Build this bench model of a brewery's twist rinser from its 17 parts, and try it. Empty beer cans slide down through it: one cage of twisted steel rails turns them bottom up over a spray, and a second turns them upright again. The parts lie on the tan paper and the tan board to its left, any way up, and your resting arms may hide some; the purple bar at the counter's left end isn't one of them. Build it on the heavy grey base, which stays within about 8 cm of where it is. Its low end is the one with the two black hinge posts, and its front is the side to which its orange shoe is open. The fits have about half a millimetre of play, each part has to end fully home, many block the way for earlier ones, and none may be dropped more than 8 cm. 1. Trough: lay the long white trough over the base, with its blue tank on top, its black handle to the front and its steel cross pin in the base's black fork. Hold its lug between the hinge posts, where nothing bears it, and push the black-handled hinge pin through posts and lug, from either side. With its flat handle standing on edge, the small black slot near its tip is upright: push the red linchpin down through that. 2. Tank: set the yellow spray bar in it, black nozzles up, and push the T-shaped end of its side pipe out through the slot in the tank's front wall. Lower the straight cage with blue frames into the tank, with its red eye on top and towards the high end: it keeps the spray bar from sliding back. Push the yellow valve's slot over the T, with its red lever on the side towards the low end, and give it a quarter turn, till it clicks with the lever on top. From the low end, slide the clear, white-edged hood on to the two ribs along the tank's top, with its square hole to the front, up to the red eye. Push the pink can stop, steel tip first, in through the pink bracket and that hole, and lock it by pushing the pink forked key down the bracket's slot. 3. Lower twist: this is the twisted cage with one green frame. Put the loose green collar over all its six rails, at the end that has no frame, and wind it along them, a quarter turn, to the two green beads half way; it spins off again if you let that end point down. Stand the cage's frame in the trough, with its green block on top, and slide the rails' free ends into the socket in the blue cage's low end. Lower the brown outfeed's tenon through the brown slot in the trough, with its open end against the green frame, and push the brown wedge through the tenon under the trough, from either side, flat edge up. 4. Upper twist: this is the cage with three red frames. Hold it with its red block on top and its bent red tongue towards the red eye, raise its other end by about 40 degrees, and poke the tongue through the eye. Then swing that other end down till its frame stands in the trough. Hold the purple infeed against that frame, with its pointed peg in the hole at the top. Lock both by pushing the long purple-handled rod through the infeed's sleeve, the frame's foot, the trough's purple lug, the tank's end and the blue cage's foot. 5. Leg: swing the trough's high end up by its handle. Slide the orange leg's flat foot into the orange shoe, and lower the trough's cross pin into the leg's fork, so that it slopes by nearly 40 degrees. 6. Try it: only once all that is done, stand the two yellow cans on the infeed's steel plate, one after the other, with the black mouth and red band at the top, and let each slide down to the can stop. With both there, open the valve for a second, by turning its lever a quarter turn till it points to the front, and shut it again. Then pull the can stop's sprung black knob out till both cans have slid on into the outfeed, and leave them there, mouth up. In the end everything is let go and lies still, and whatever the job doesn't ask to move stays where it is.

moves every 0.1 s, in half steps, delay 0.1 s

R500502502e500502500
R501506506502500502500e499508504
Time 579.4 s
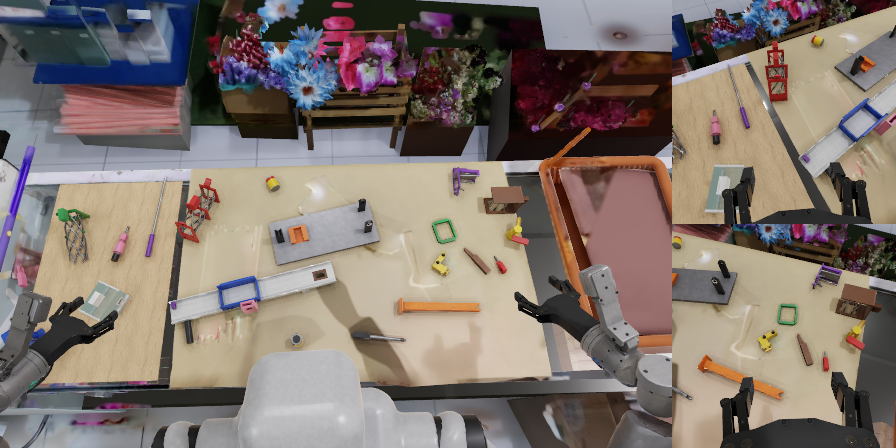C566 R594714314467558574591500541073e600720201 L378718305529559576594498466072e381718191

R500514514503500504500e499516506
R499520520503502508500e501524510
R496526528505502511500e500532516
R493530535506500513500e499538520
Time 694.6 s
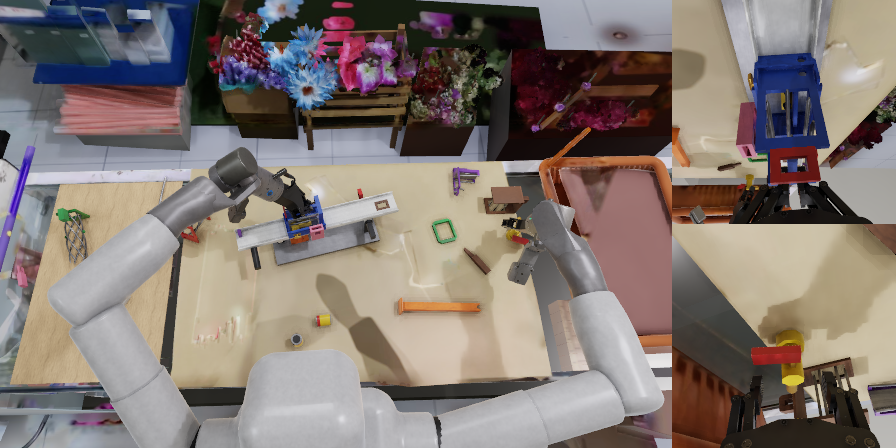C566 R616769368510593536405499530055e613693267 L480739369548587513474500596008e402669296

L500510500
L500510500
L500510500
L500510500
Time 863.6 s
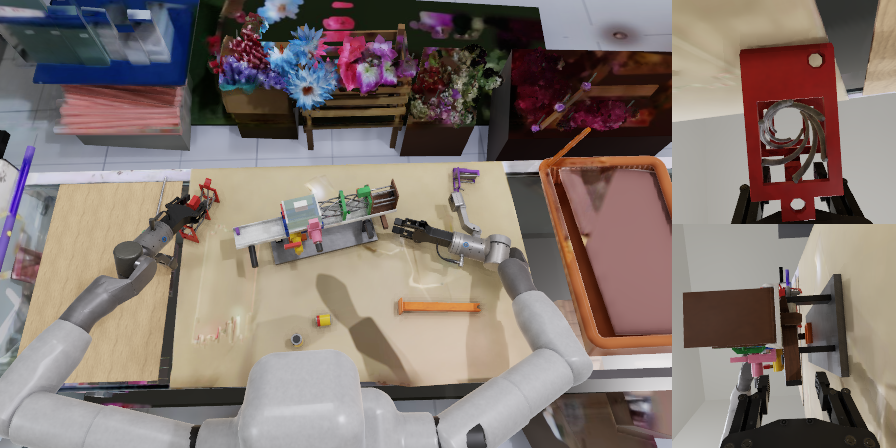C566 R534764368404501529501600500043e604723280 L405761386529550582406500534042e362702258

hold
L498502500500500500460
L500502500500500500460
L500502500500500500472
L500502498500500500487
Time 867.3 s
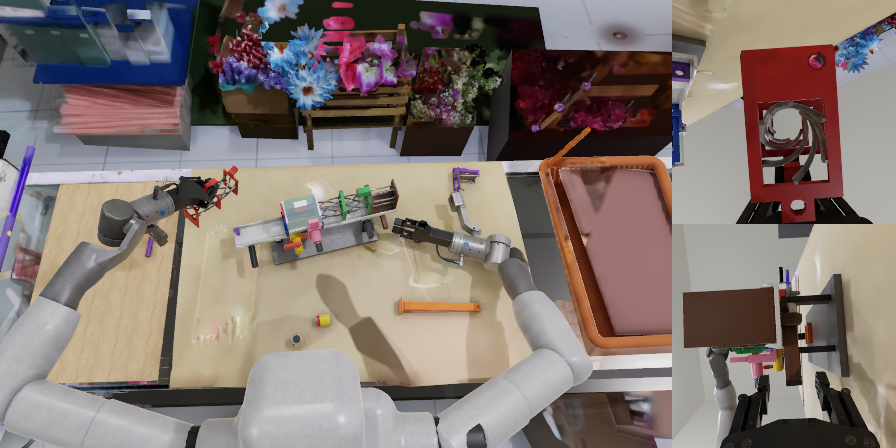C566 R534764368404501529501600500043e604723280 L425734382550560562427491568014e365691264

L521500478490524517490e519466523
L508500487495514511490e512478514
L499500496498504504490e505490505
hold
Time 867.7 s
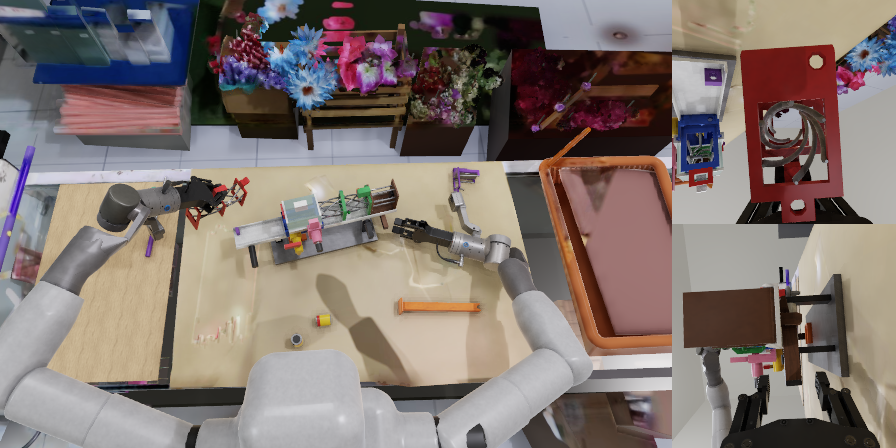C566 R534764368404501529501600500043e604723280 L429734378552568551439488579014e368684268

L498504500
hold
hold
hold
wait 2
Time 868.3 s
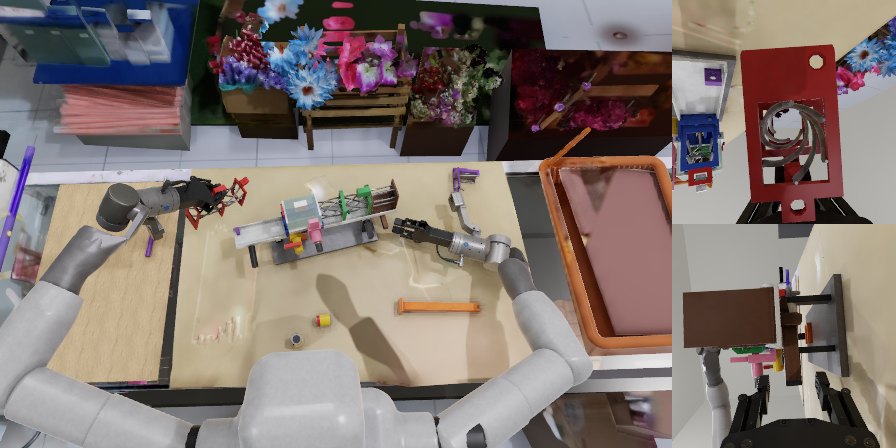C566 R534764368404501529501600500043e604723280 L429734378552569551439489579014e369684269

hold
L511498493498506504490e507490509
L541494479491522511490e523470527
L568486460482536518490e545446544
L578480445477542525490e562430550
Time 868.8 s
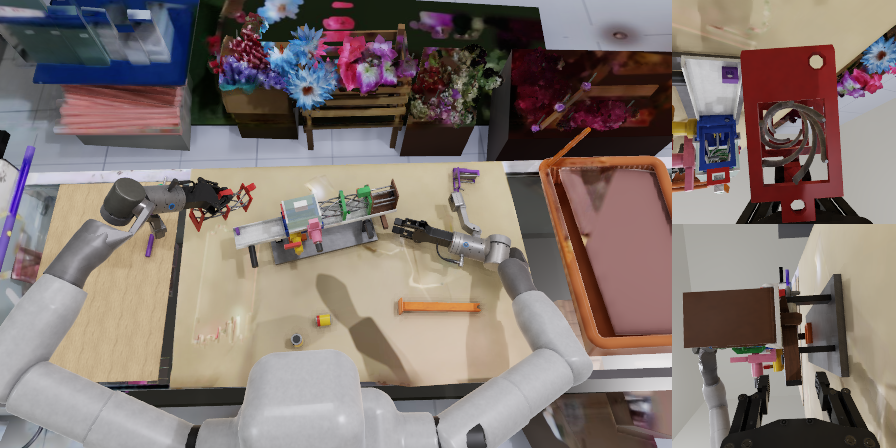C566 R534764368404501529501600500043e604723280 L435734374554574540449491586014e372680272

L566478440476540529490e569428545
L547478448479532526490e564438532
L524484467488518519490e544460518
L505492491497506508490e518482504
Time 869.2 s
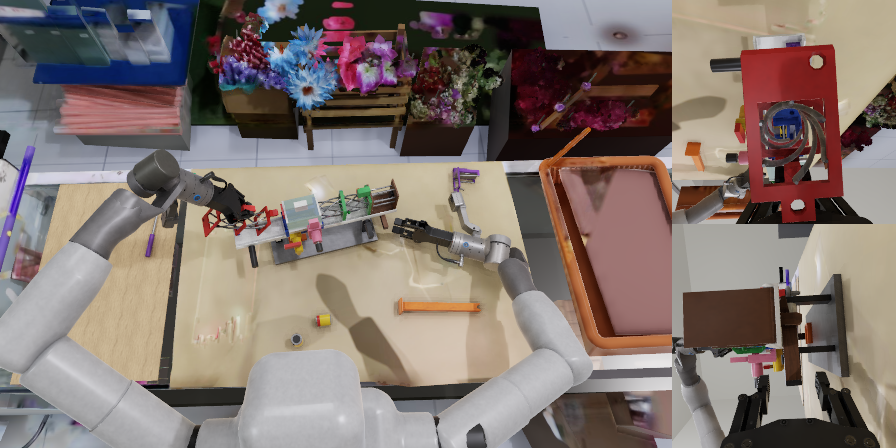C566 R534764368404501529501600500043e604723280 L448730362547587513474499597014e384668280

hold
L496500501
hold
hold
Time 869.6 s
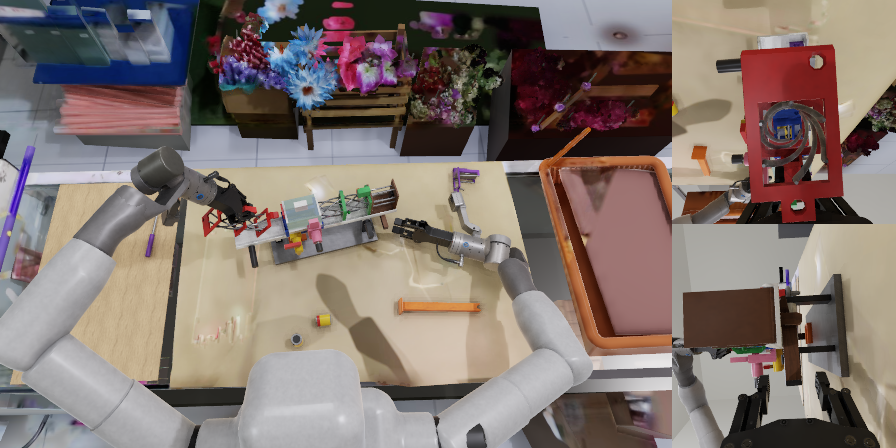C566 R534764368404501529501600500043e604723280 L448730362545588512476499597014e386666281

L502498500
L504496502500498498490
L506496503501498496490
L505496505501500494490e487520504
L505498505e485524504
L508500503
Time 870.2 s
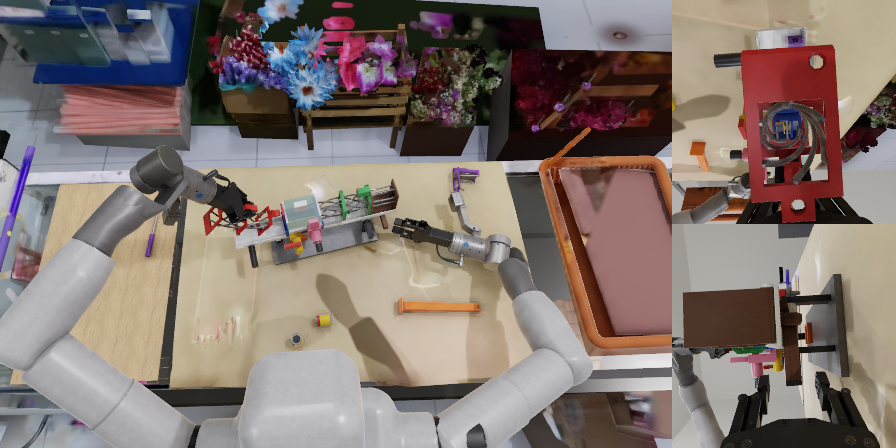C566 R534764368404501529501600500043e604723280 L449729362547587512475500597014e385667281

L508500501
L504500501
L506500501
L508500501
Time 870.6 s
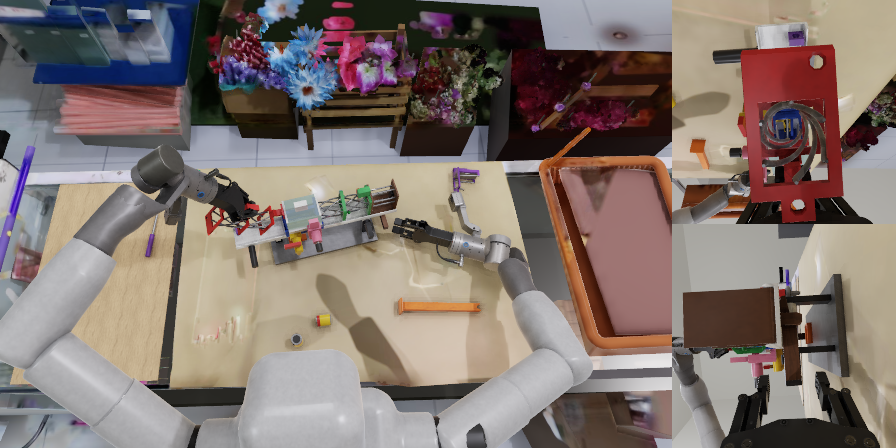C566 R534764368404501529501600500043e604723280 L450729362548587512475500597014e384669282

L506502503
L506502503500498498490
L508502503
L508502501
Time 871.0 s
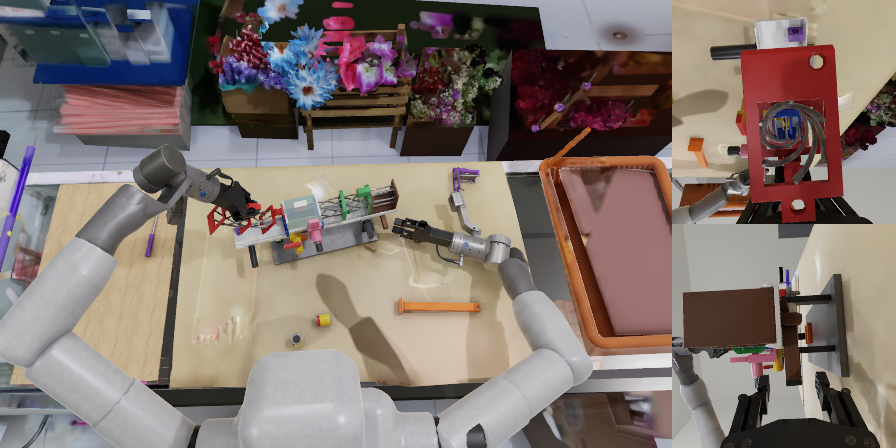C566 R534764368404501529501600500043e604723280 L451729363548587513475500597014e385669282

L508502501502500498490
L506502501
hold
hold
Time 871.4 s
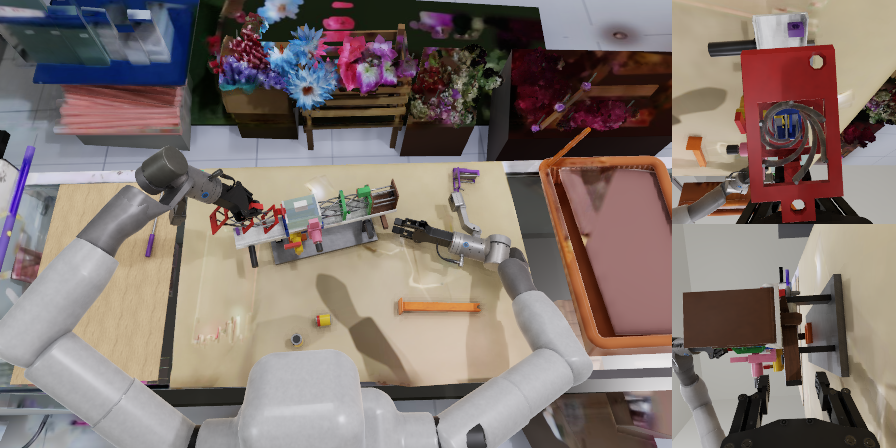C566 R534764368404501529501600500043e604723280 L452729363549586514475499597014e384669282

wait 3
L498506500502500486490
L496512498505500474490
L490516497505500478490
L494512497505500480490
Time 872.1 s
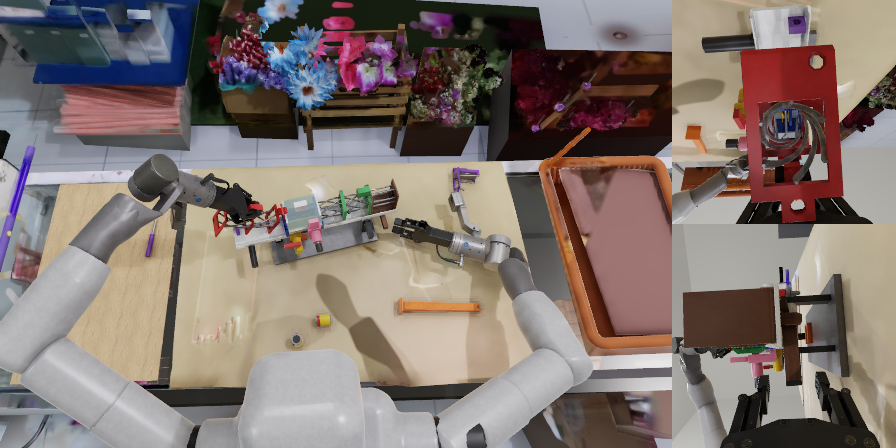C566 R534764368404501529501600500043e604723280 L451730363558580516475499597014e380674280

L498510498505500480490
L496512498505500480490
L498510498504500482490
L498510498502500486490
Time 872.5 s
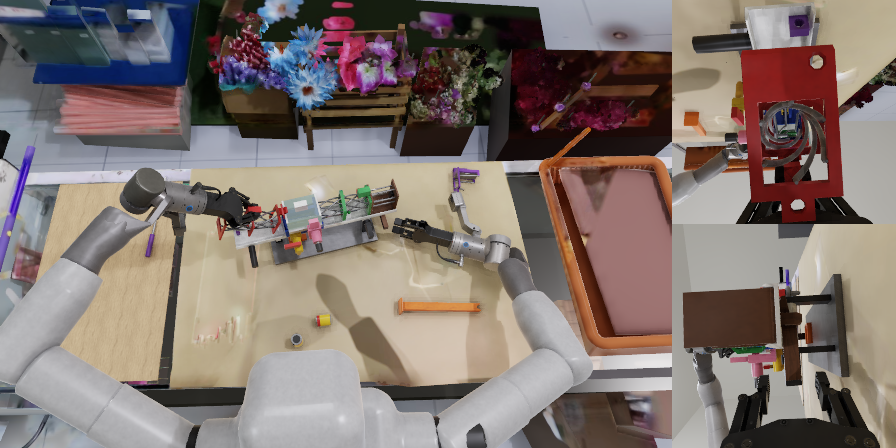C566 R534764368404501529501600500043e604723280 L451732363569570519475499597014e375680277

L498508500502500486490
L498508500502500486490
L498508498502500488490
L498506498503500490490
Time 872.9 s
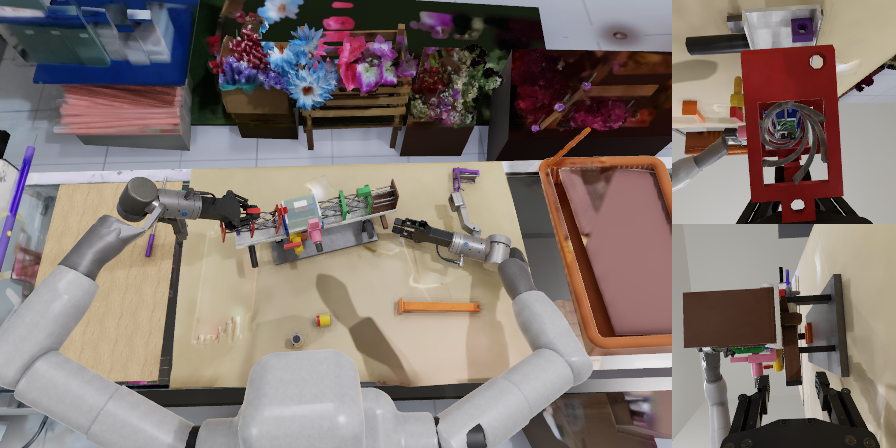C566 R534764368404501529501600500043e604723280 L451733363576562520475500597014e372684275

L498506500503500490490
L500506500501500492490
L500506500501500492490
L500504500502500488490
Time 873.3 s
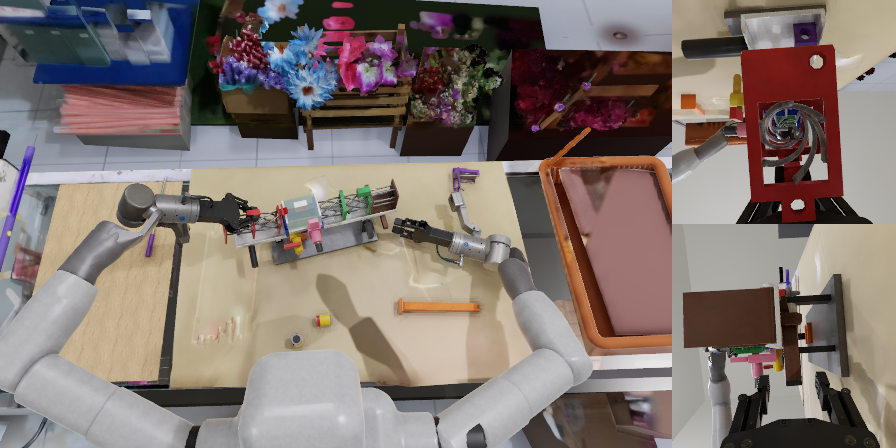C566 R534764368404501529501600500043e604723280 L451735363580557521475499597014e371686274

L498506500502498486490
L498508500503498488490
L500508498503500488490
L500506500502500486490
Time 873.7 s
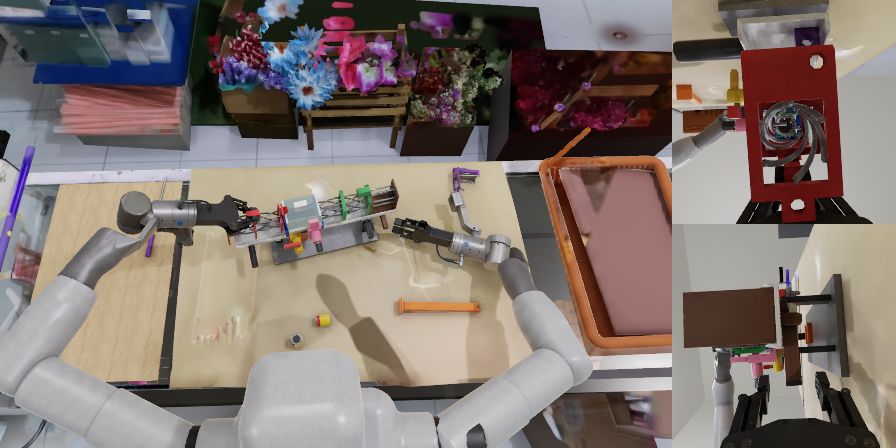C566 R534764368404501529501600500043e604723280 L450735363584549522475499597014e369689273

L500506500501500492490
L498504500
hold
hold
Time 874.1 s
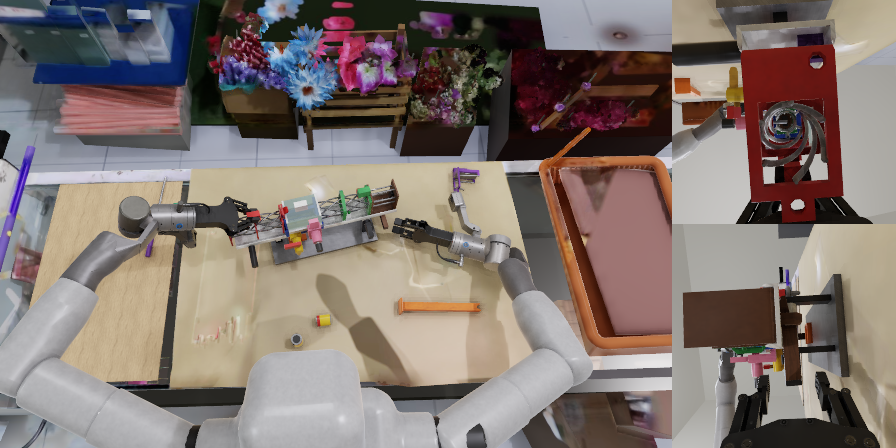C566 R534764368404501529501600500043e604723280 L450736363586545523475500597014e369691273

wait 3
L500498500498500498490
L500500500501500496490
L500502500501500494490
L500504500501500494490
L500504500501500494490
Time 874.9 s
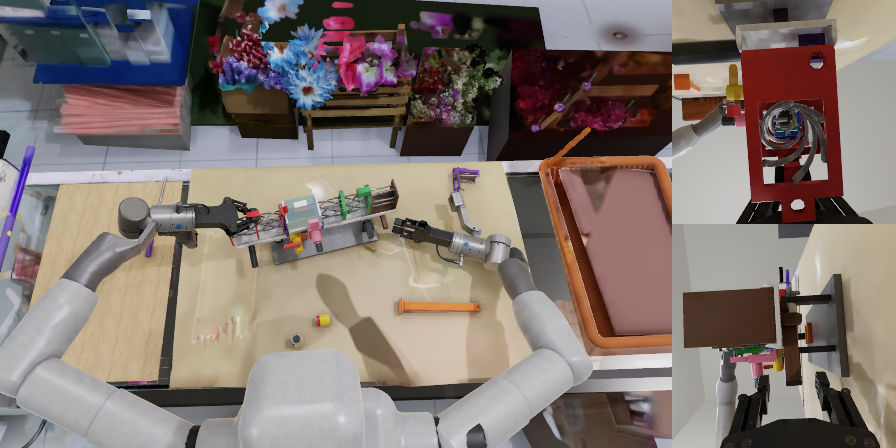C566 R534764368404501529501600500043e604723280 L450736363588542523475500597014e369692273

L500504500501500494490
L500506500501500494490
L500506500
L500508500
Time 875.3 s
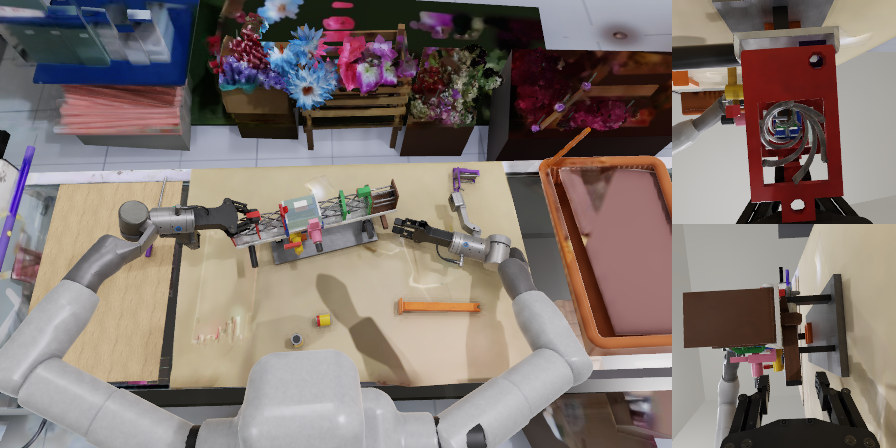C566 R534764368404501529501600500043e604723280 L450737363589538523475500597014e368693273

hold
L500504500
L500504500
L500504500
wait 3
L502502500500500500530
L502502500500500500530
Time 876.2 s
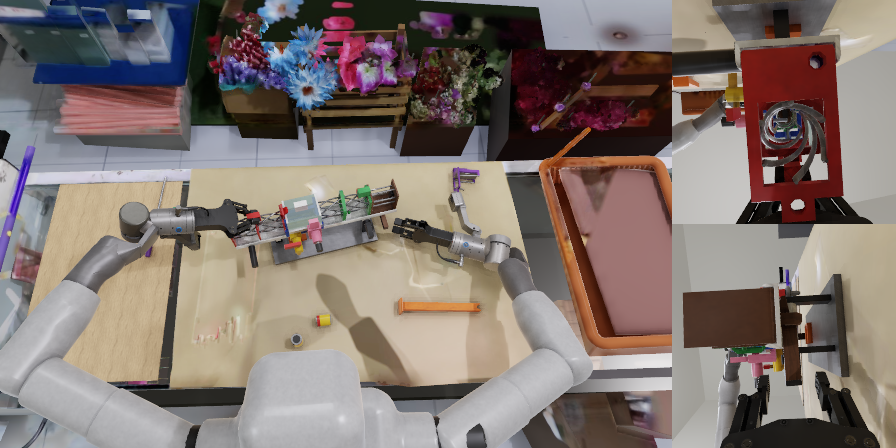C566 R534764368404501529501600500043e604723280 L450738363590538523475500597017e368693273

L500502500500500500524
L500502500500500500506
hold
hold
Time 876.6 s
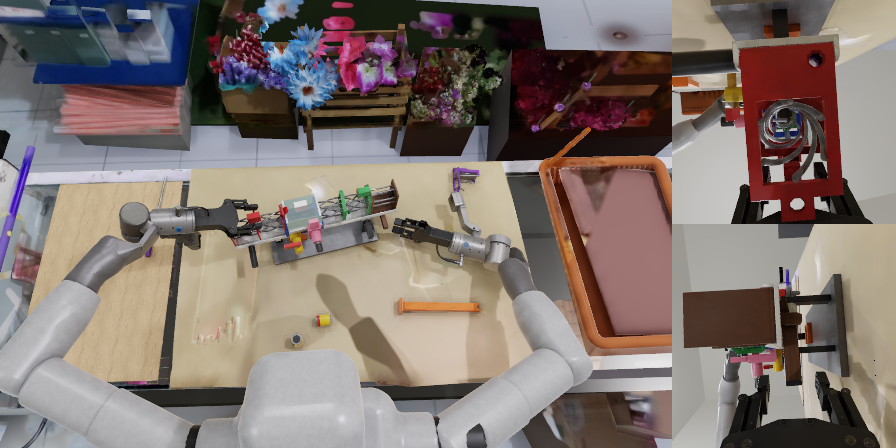C566 R534764368404501529501600500043e604723280 L450738363590538523475500597043e368693273

hold
L488482497
L475462493
L480468495
L494484501
L500496500
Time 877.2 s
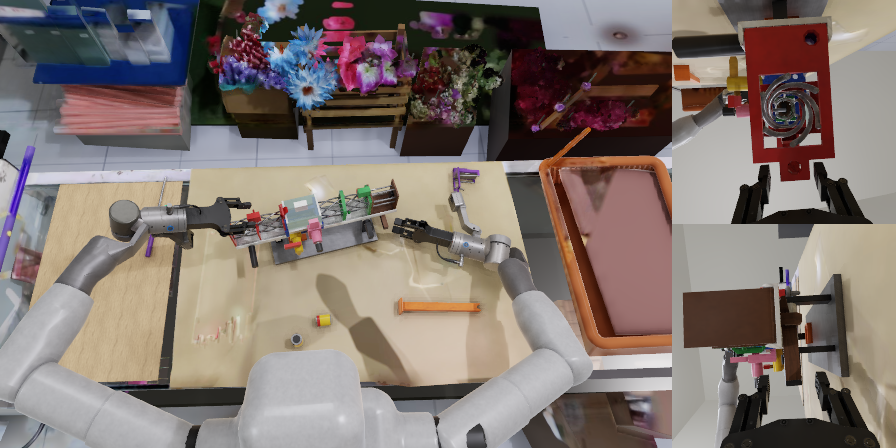C566 R534764368404501529501600500043e604723280 L447734362590538523475500597043e367693271

L500496500
L500496500
L500496498
L502496498
L502496500
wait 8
R500500500502500496500e500498500
R507502507503500488500e504490501
R516500516507502479500e508478499
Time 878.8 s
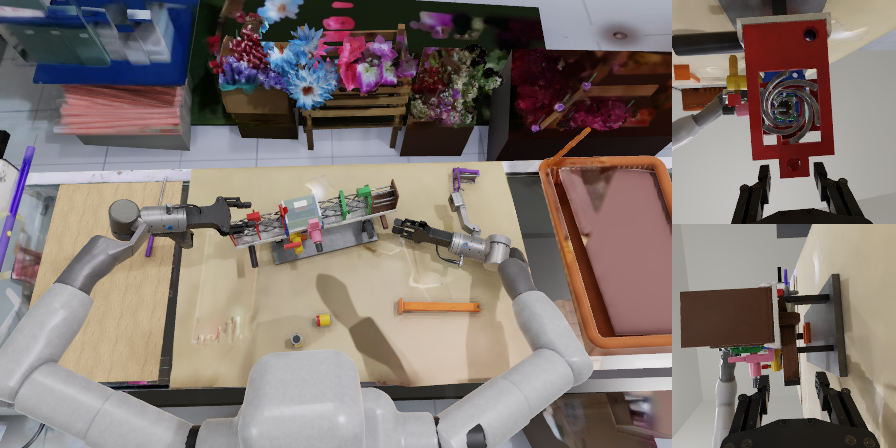C566 R534764368404503529503600501043e604723280 L447733362590538523475500597043e367693271

R527496526510504469500e513468496
R540494531511508463500e517460490
R554490537513512459500e518456484
R567486541514514455500e519454480
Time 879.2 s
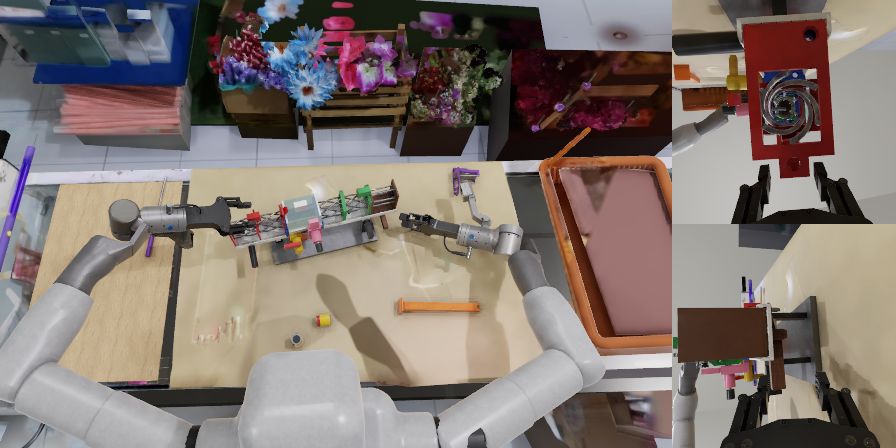C566 R541765374409524534528596506043e607716279 L447733362590538523475500597043e367693271

R577478542512516455500e519454478
R587472541512520455500e517458474
R592468538511520457500e518462470
R591466532511520463500e514468472
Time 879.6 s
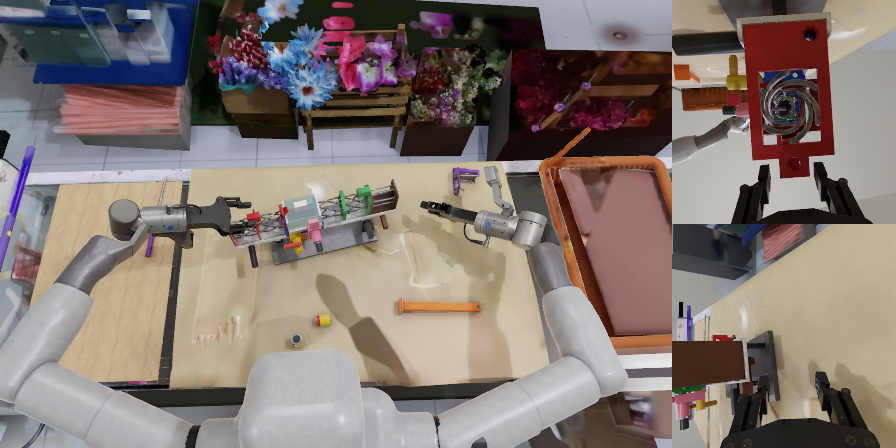C566 R558763382427550547559580507043e611708274 L447733362590538523475500597043e367693271

R585466527510520469500e512474471
R574468518507518475500e511480473
R555472511506514483500e509486479
R531482506503508490500e504492486
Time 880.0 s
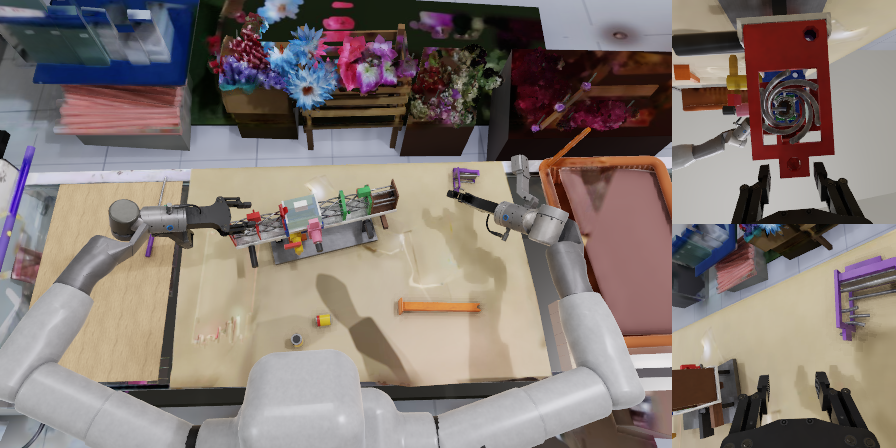C566 R575758387447561559576565501043e613703269 L447733362590538523475500597043e367693271

R512492502e503498494
hold
hold
hold
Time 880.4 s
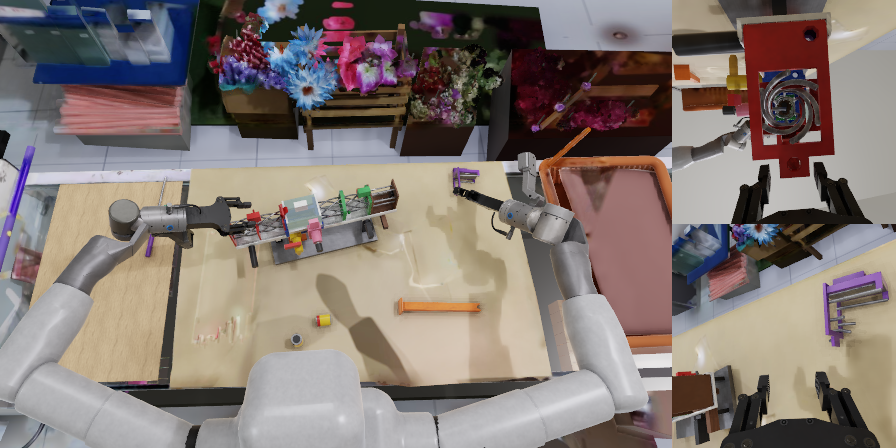C566 R578756387450562561578563500043e613702268 L447733362590538523475500597043e367693271

hold
R503502504500502498500e500500502
R510506517501506496500e497500510
R516510536501510492500e491502523
R526514552500514486500e485502536
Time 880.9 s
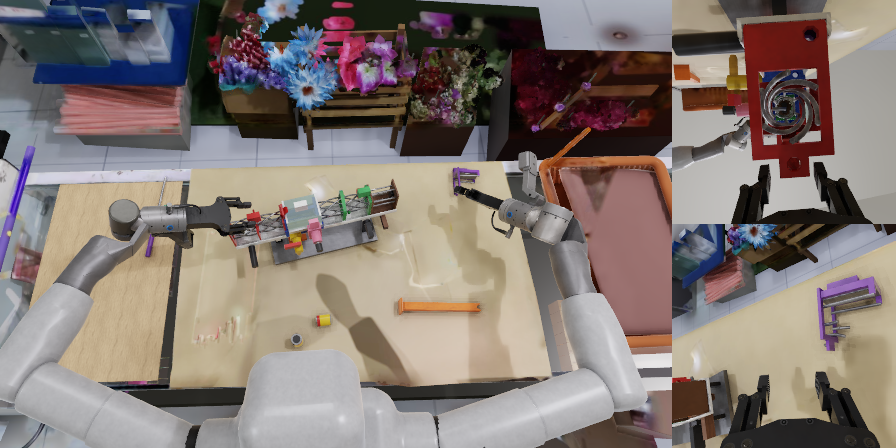C566 R579757390453563562579561498043e613702269 L447733362590538523475500597043e367693271

R530514564498520482500e480502546
R535514573499524480500e475504553
R539512577499526478500e468504560
R543514576497530477500e462504564
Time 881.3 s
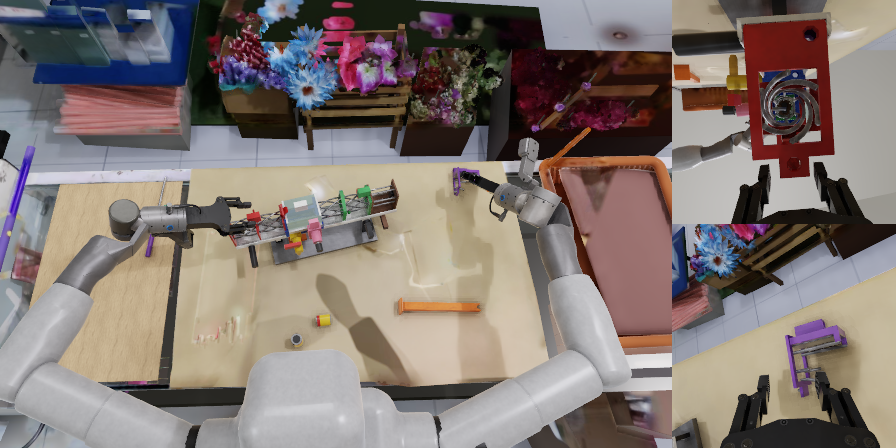C566 R587761403473569567586549484043e608703279 L447733362590538523475500597043e367693271

R541512574495534477500e455504567
R538510565495536477500e449504568
R532508552493538477500e445504566
R527508538489538478500e440504563
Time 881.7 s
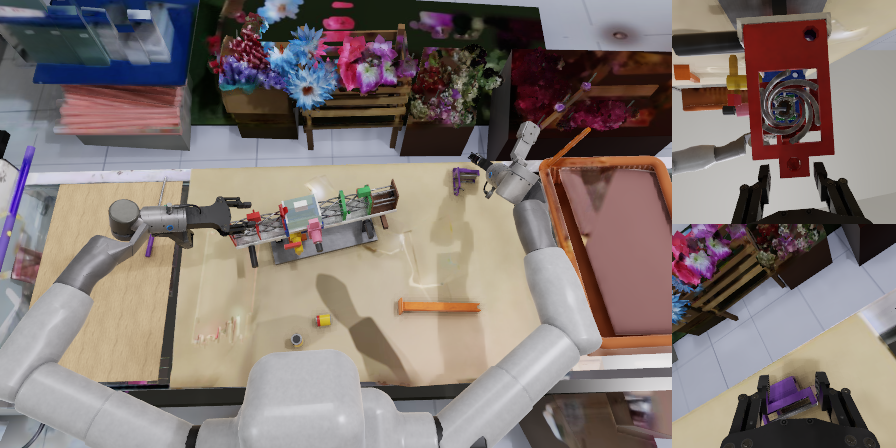C566 R597764417504574567585532459043e599704292 L447733362590538523475500597043e367693271

R515504526488538482500e434506560
R510504513488540484500e435506554
R500506498488538486500e433504548
R492504487487536488500e436504540
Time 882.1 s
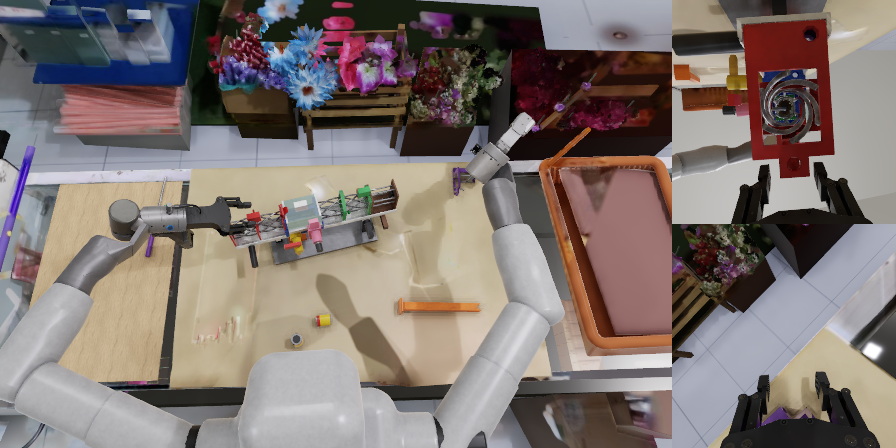C566 R601765420533578554573516433043e586705304 L447733362590538523475500597043e367693271

R487502478485534488500e439504535
R479502473487530492500e442502529
R477504471489524495500e453502520
R483502474491520495500e462502515
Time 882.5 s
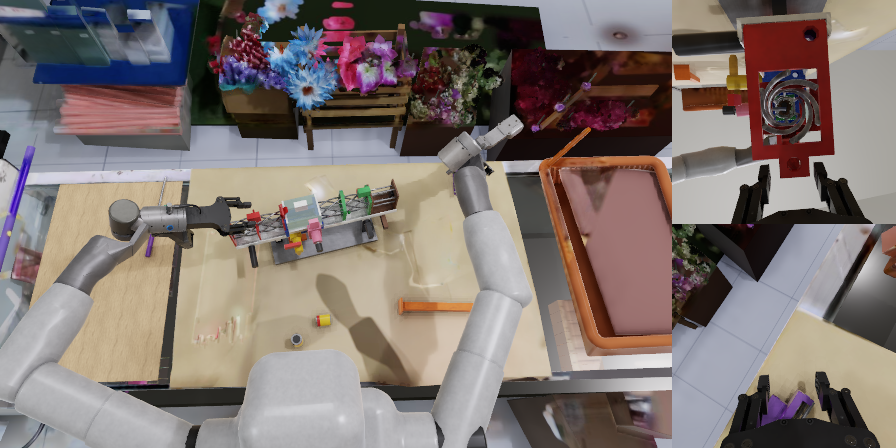C566 R598766415549579536555503417043e574706311 L447733362590538523475500597043e367693271

R484500480492516497500e468502512
R489500489496508499500e479500507
R494500497e494500503
hold
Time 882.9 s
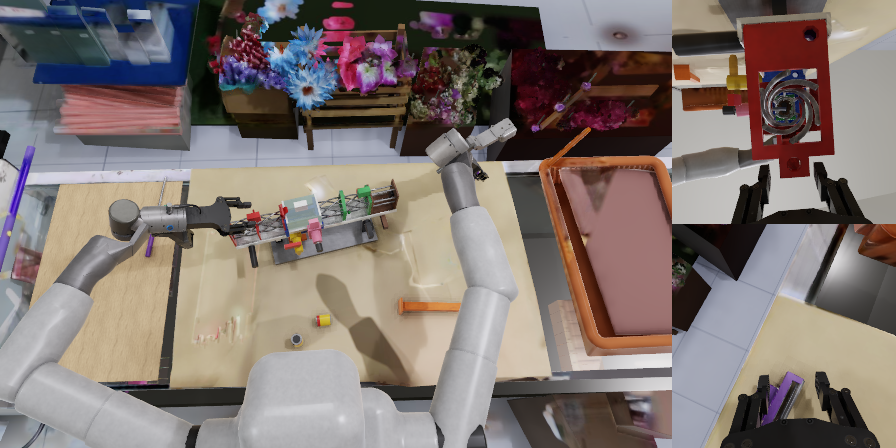C566 R596766411553580527548498412043e569706313 L447733362590538523475500597043e367693271

hold
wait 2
R500502500500502498509
R500508500500502498509
R500512500500500500505
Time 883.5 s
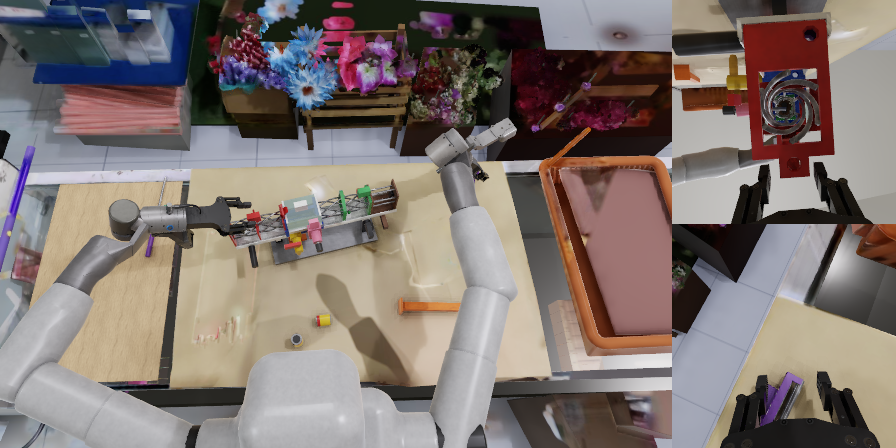C566 R596766411554580527547498412049e568706313 L447733362590538523475500597043e367693271

R502508500
R502506498e500520498
R502508500e498524498
R492520497
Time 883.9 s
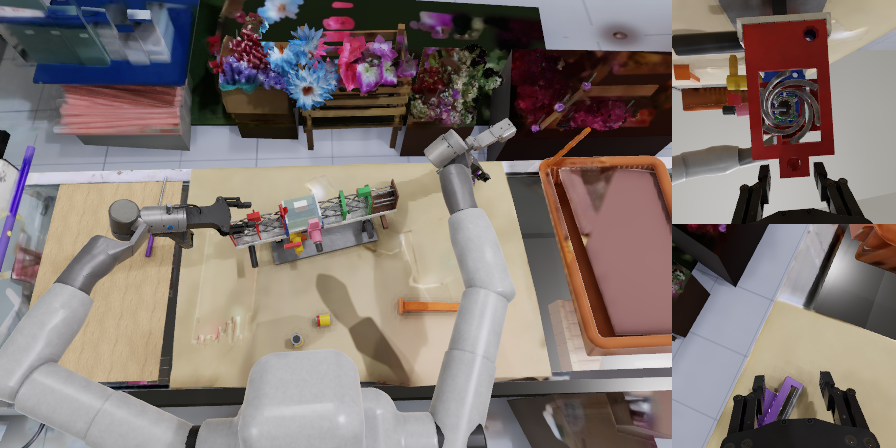C566 R596767411555579528547498412052e568708313 L447733362590538523475500597043e367693271

R496512498
R500508500
R502508500
R500508500
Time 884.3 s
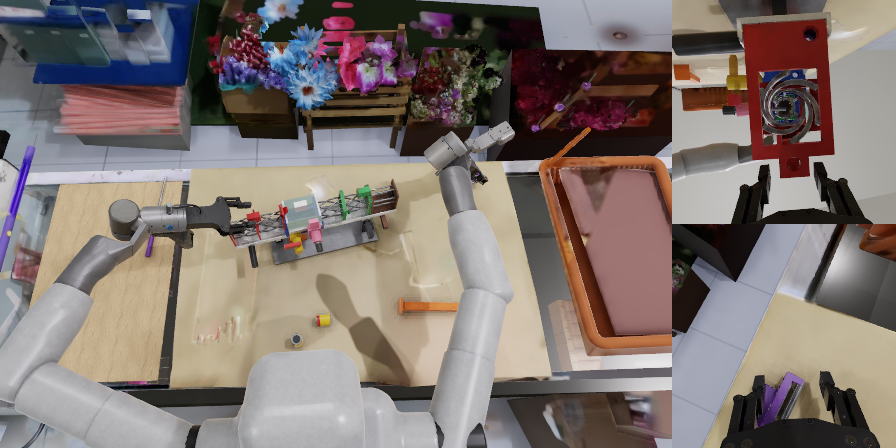C566 R596769411554580527547498412052e568710313 L447733362590538523475500597043e367693271

R498508500
R500508500
R500508500e494514499
R500508500e494516499
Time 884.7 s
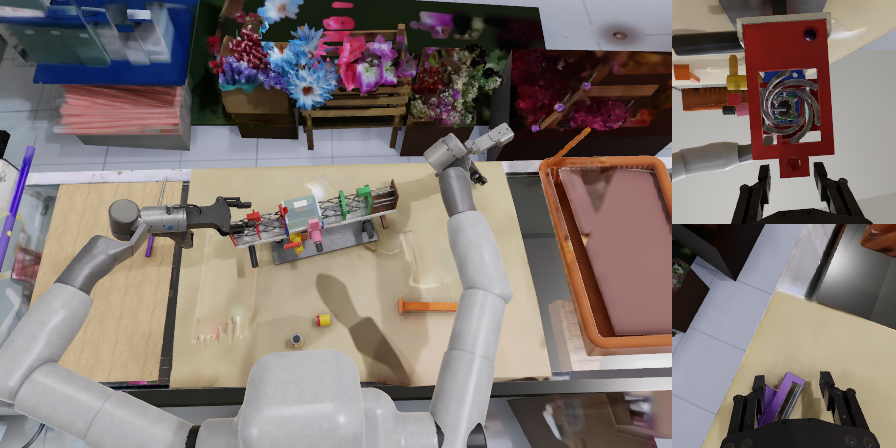C566 R596770411555579527547498412052e568711313 L447733362590538523475500597043e367693271

R494514499
R498510500
R500504500
hold
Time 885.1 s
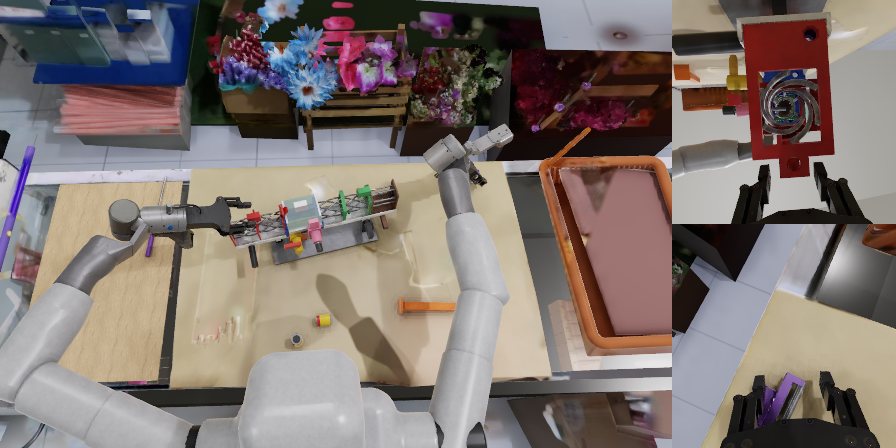C566 R596772411554580527547498412052e567713313 L447733362590538523475500597043e367693271

hold
hold
R500502500500500500460
R500502500500500500460
R500502500500500500462
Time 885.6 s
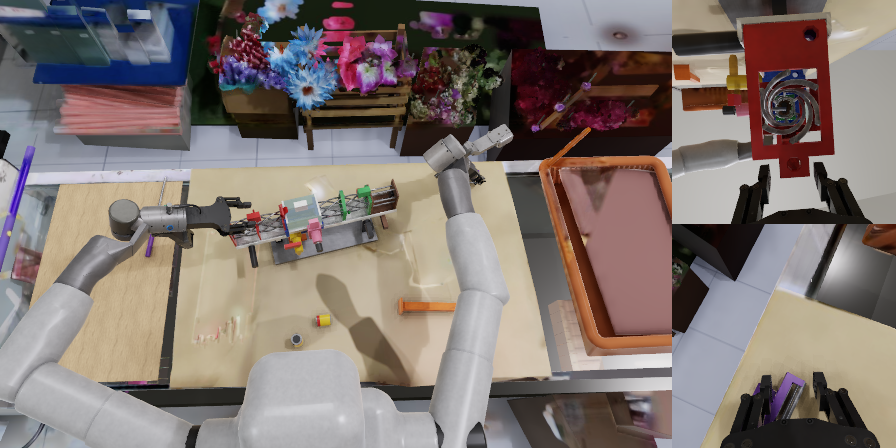C566 R596772411554580527547498412034e567713313 L447733362590538523475500597043e367693271

R498502500500500500473
R498502500500500500473
R500502500500500500473
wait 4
R500498498498484500490
R502496496500468500490
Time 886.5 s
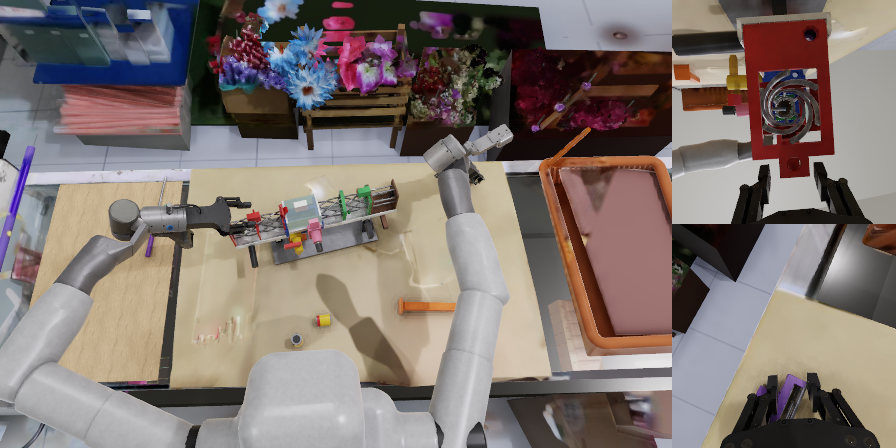C566 R596772411553580528549498413028e569713312 L447733362590538523475500597043e367693271

R509496493500462500490
R507498493500462498490
R503498494500478498490
R505498495500478500490
